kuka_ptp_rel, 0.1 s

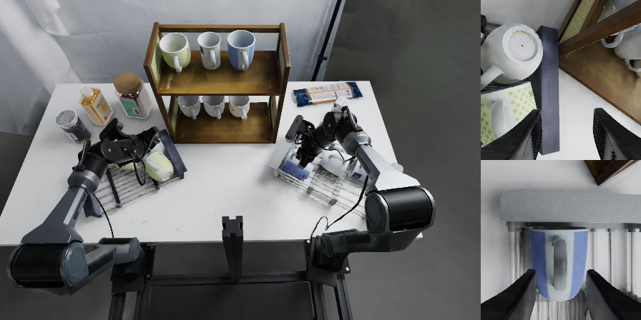R joints 23 82 -54 9 54 -57, 286 -234 154, 23 18 -96, 84 -53 10, 40. L joints -4 67 -42 -26 34 -18, 304 241 183, 61 -25 -75, 37 -75 55, 40. Camera -162 -22 900, 49 -2 -87, -2 -100 0

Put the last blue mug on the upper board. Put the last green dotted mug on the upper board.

R: PTP_REL {A1 -0.14, A2 -0.03, A3 -0.03, A4 0.18, A5 -0.06, A6 -0.30}
R: GRIP(39.3)
L: PTP_REL {A1 0.50, A2 0.90, A3 -1.02, A4 1.71, A5 2.66, A6 -1.79}
L: GRIP(39.4)
